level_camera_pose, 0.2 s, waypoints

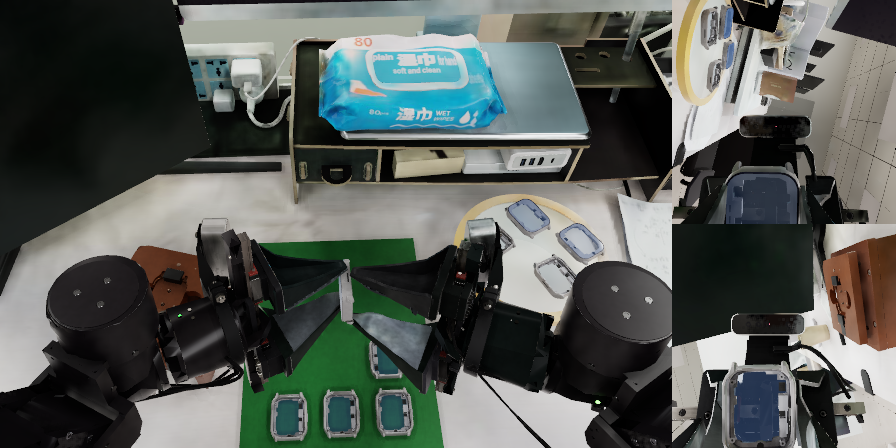R 23 418 231, -92 11 38, 2 97 -23, 48. L -2 422 245, 89 10 44, 0 -97 23, 36. Camera 604, 0 80 60, 100 0 0
R506604308408511538502597477048 L500606311589510544500403523036

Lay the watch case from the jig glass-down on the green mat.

L501606311589510544500403523026
